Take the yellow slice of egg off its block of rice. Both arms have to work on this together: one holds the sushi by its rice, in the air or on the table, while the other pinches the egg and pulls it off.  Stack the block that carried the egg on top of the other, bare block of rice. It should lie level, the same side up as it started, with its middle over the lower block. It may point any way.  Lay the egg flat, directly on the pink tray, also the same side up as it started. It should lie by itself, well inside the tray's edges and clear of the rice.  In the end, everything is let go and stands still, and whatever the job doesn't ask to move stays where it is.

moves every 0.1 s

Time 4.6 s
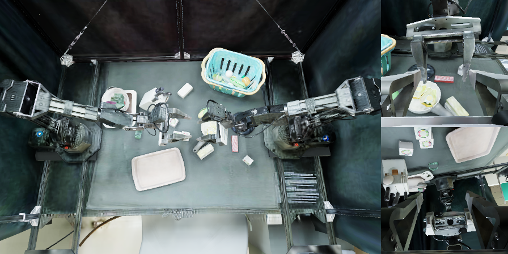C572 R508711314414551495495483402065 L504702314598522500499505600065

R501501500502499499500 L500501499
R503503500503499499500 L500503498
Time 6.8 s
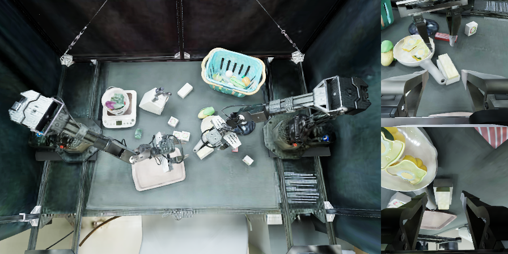C572 R528744308461588472557499418050 L500727299585547523475498597045

R496506494 L503496496
R498501495 L503495496
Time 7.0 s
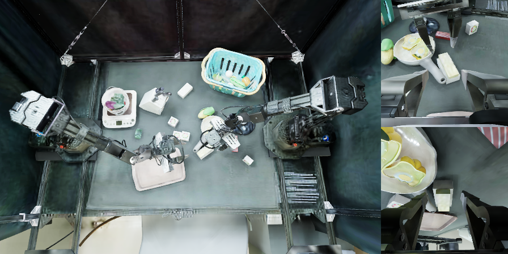C572 R527745308461588472557499418050 L500727299585547524474498597045

R499499495 L503494497
R499499496 L503494496
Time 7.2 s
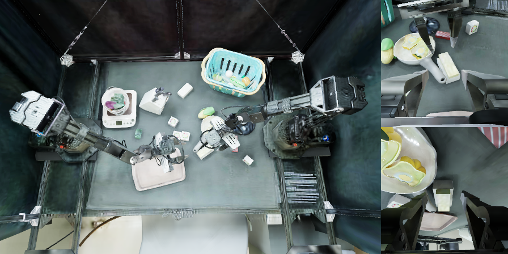C572 R527745308461588472557499418050 L500727299585547524474498597045

R499499496 L504493497
R499499497 L503495497
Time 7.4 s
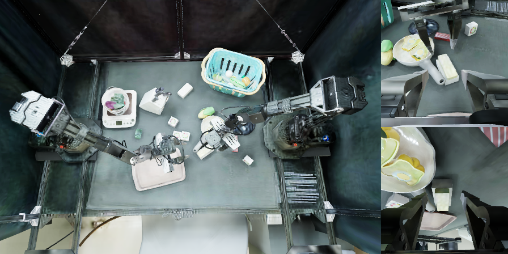C572 R527745307461588472557499418050 L501726299585547523474498597045

R500499498 L502497498
L501498499
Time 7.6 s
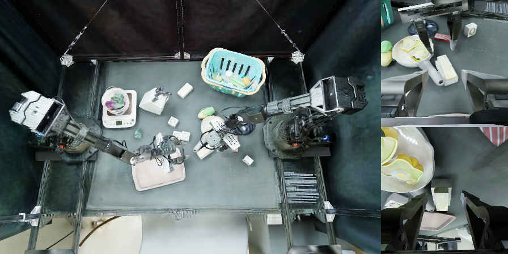C572 R527745307461588472558499418050 L501726298586546523474499597045

hold
hold
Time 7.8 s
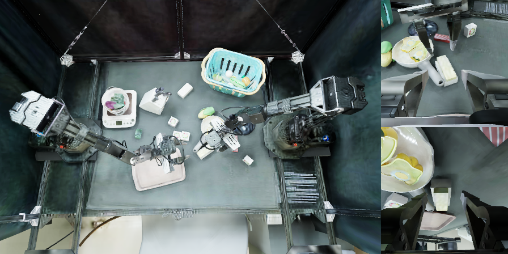C572 R527745307461588471558499418050 L501726298586546523475498597045

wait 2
R498502499
R496505498
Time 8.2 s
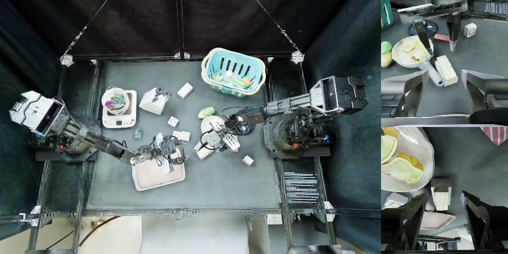C572 R527746307461588472558499418050 L501726298586546523475498597045

R493510496
R492513495
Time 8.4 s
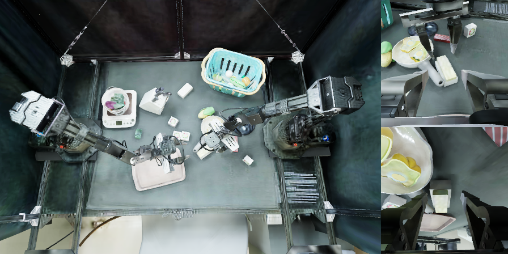C572 R526748306462588471558499419050 L501726298586546523475498597045

R492509496
R491507497
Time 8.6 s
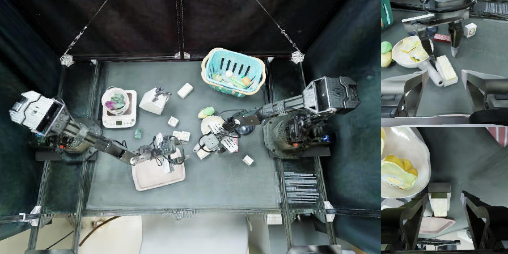C572 R526750305462588471558499419050 L501726298586546523475498597045

R491506498
R492505498
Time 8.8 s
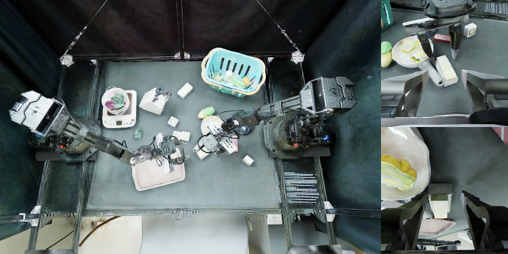C572 R525751305462588471558499419050 L501726298586546523475498597045

R493505498
R493505497
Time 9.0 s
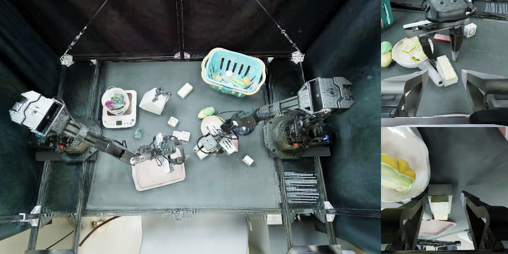C572 R524752304462588471558499419050 L501726298586546523475498597045

R493506498
R494505498
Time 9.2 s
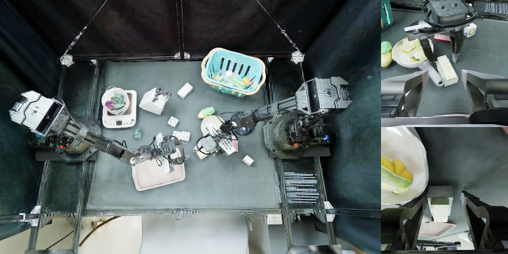C572 R524753304462588471558499419050 L501726298586546523475498597045

R494504499
R495502499
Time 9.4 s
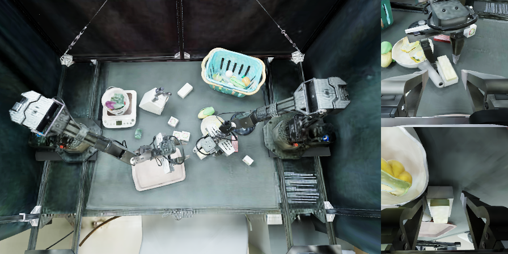C572 R523754303462588471558499419050 L501726298586546523475498597045

R496500500
R497500501
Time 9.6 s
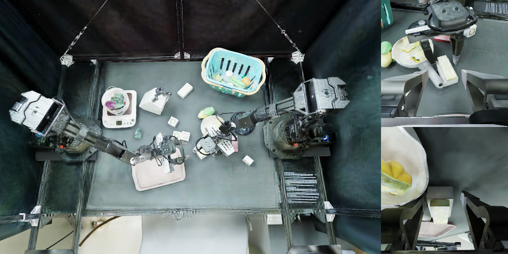C572 R523754303461588471558499419050 L501726298586546523475498597045

R497500501
R497500501501501500460
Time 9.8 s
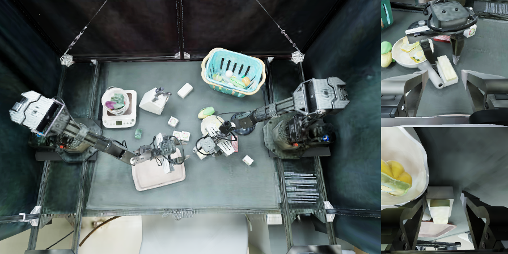C572 R523754303461588471558499419043 L501726298586546523475498597045

R497499501501501501460
R498499500500500501464
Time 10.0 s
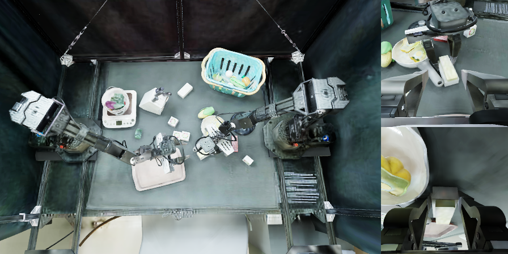C572 R522754304461588472558500418037 L501726298586546523475498597045

R499499499500500500464
R499499500500500500464
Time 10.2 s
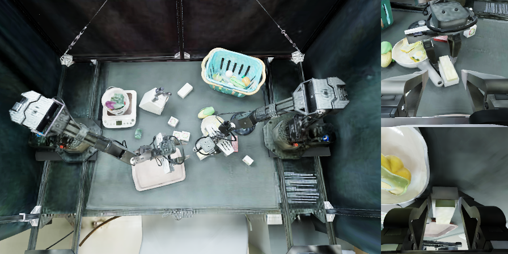C572 R522754304461588472558500418037 L501726298586546523475498597045

hold
hold
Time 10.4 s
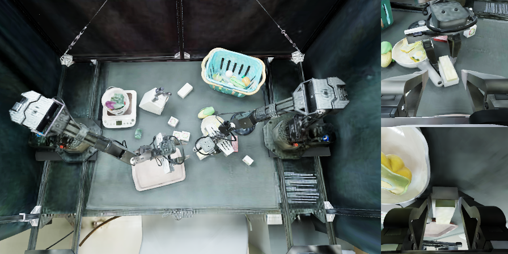C572 R522754304461588472558500418037 L501726298586546523475498597045

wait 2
R500495499
R502491498 L501501500
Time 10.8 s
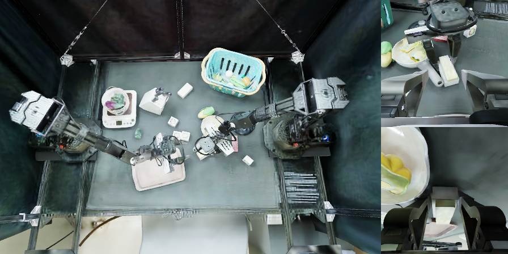C572 R522754304461588472558499418037 L501726298586546523475498597045

R502479496500501500490 L503501500
R501468495 L505501500
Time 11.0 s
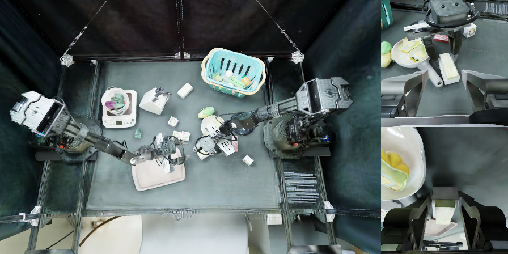C572 R523751303462588472556498417037 L502726298586546523475498597045

R498469496501505501490 L506501501
R495475499502511500490 L507502501
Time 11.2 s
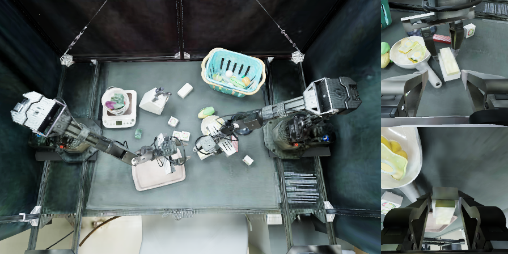C572 R523746302462589474551497414037 L503726298586546523475499597045

R492481501503515501490 L507503503
R491484502503516502490 L507502504
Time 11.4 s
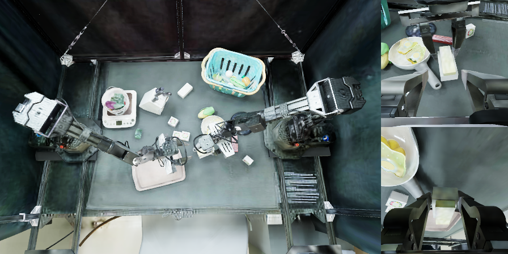C572 R522744302460589480541498409037 L504727298586546523475498597045

R490486502502515503490 L507502503
R489487502502514504490 L506502503
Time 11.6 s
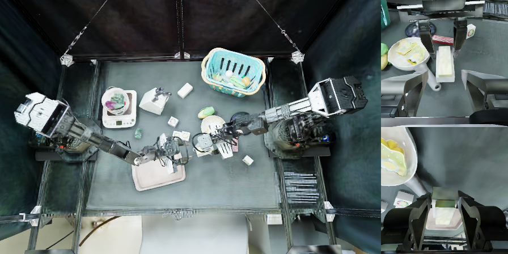C572 R521742303458590485531498405037 L505727298586546523475498597045

R491489502501510505490 L505501503
R493490501501506505490 L504500503
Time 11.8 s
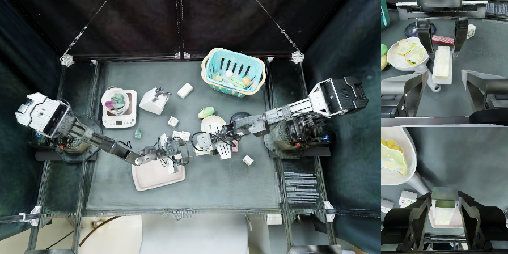C572 R520741303456589488525499403037 L505727298586546523475498597045

R495492501501503504490 L503500503
R497494500 L502500503
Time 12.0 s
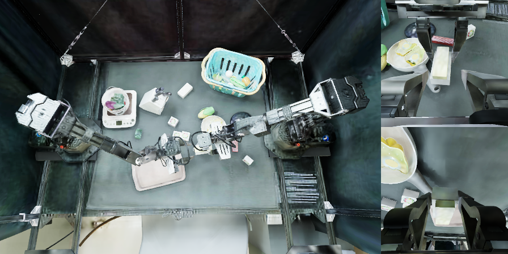C572 R520741303455589489524500403037 L506727298586546523475498597045

R497495500 L501501503
R497495500 L501500503
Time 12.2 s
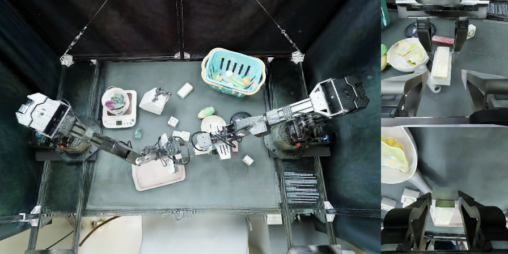C572 R520741303455589489524500403037 L506727298586546523475498597045

R497495500 L501500502
R498496500
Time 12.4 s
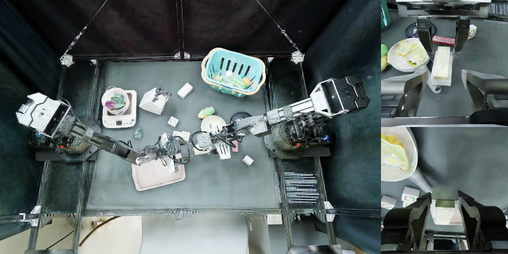C572 R519740303454588489524500403037 L506727298586546523475498597045

R499498500
hold
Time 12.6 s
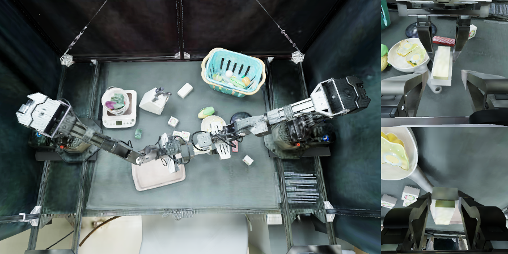C572 R519740303453588489524501403037 L506727299586546523475498597045

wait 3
L501501502500502500500
L502502504500505500500
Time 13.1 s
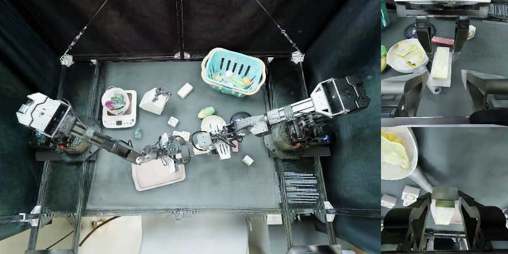C572 R519740303453588489524501403037 L507727298586546521477499597045

L508508507500506500500
L512514508501506501500
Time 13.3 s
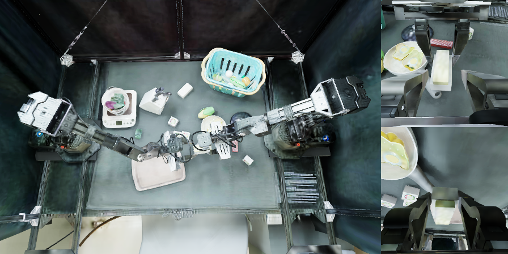C572 R519740303453588489524501403037 L508728300587545518480500598045

L509513506501504501500
L509510503
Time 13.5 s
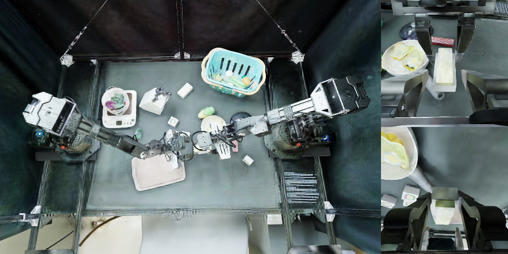C572 R519740303453588489524501403037 L510730301587546517482499598045

L510508501
L510508500
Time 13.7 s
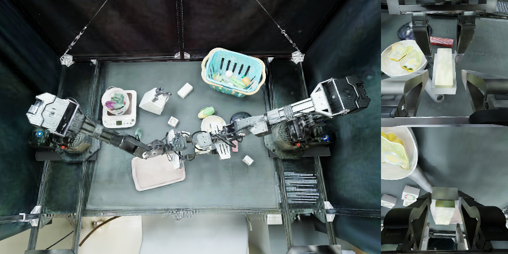C572 R519740303453588489524501403037 L512732301587546516482499598045

L508507501
L507505501
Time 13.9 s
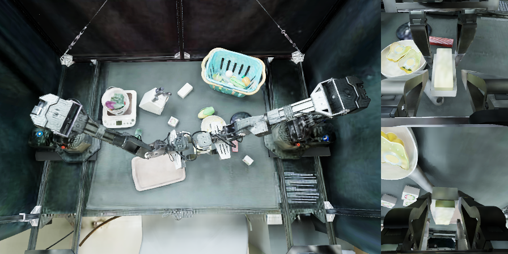C572 R519740303453588489524501403037 L513733301587546516483499598045

L506505501
L506505501
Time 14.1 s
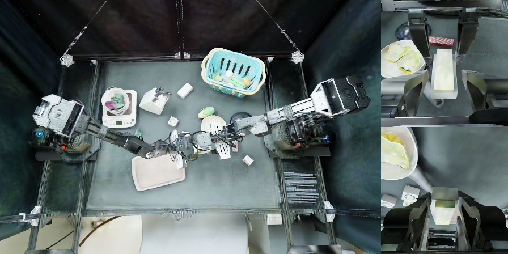C572 R519740303453588489524501403037 L514734302587546516483499598045

L505503500
L503503501
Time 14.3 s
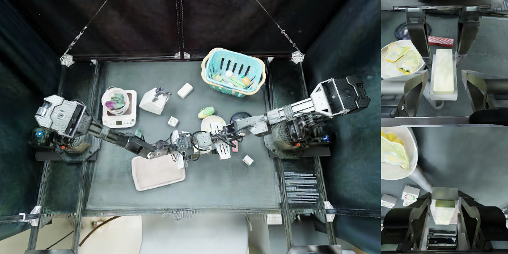C572 R519740303453588489524501403037 L515735302587546516483499598045

L503502501
L502501500
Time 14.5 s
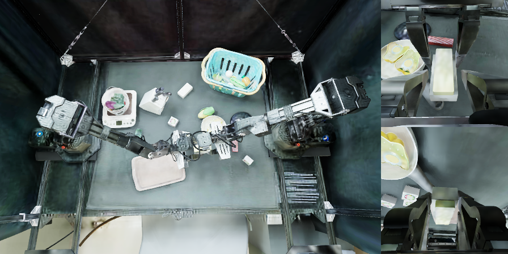C572 R519740303453588489524501403037 L516735302587546516483499598045

hold
L500500500500500500491
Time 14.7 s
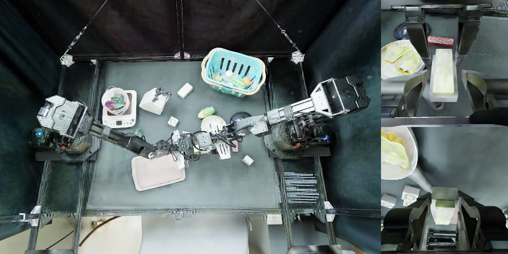C572 R519740303453588489524501403037 L516736302587546516483499598043

L500499500500500500491
L500499501500500500494
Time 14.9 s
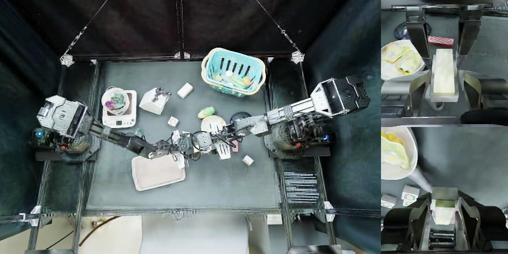C572 R519740303453588489524501403037 L516736302587546516483499598037

hold
hold
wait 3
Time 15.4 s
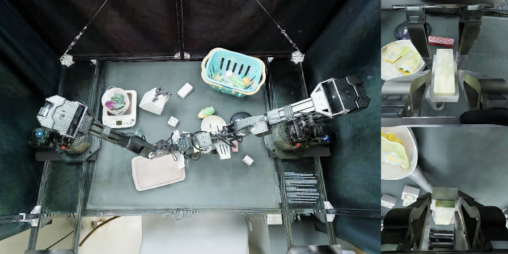C572 R519740303453588489524501403037 L516736302587546516482499598037

L500500499500500500464
L500500499500500500464
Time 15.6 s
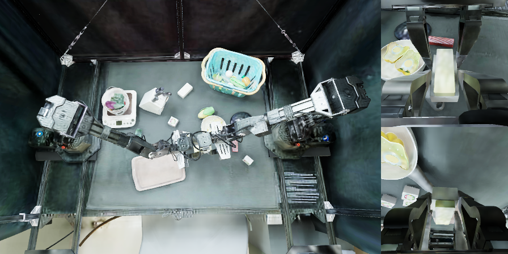C572 R519740303453588489524501403037 L516736302587546516482499598036

L500500499500500500465
L500500499500500500465
L500499499500500500465
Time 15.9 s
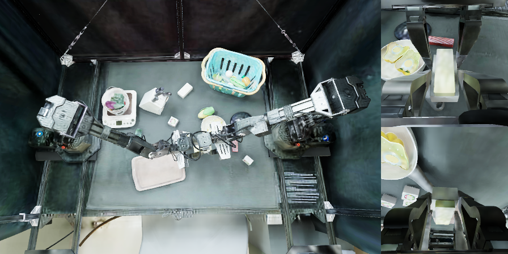C572 R519740303453588489524501403037 L516736302587546516482499598036

hold
hold
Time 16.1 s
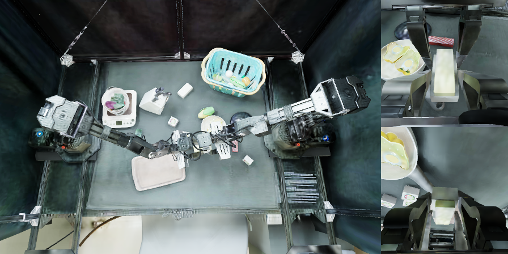C572 R519740303453588489524501403037 L516736302587546516482499598036

hold
hold
L500500501500500500514
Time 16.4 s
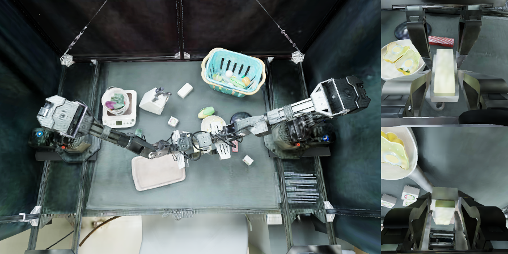C572 R519740303453588489524501403037 L516736302587546516482499598036

L500500500500500500507
L500500500500500500505
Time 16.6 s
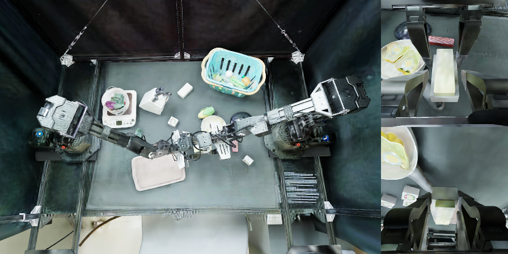C572 R519740303453588489524501403037 L516736302587546516482499598044

hold
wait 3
L500496500
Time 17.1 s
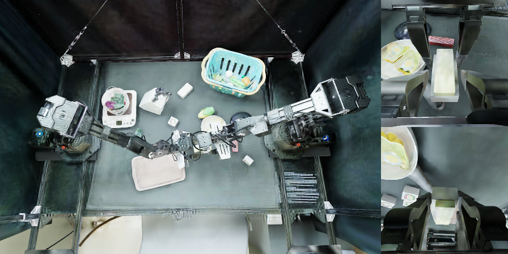C572 R519740303453588489524501403037 L516736302587546516482499598043

L500493500
L500492499
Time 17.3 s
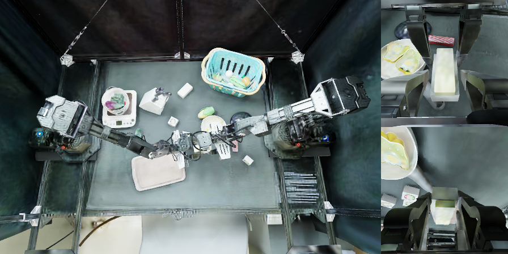C572 R519740303453588489524501403037 L516736302587547516482498598043

L500492499
L500494499500500499460
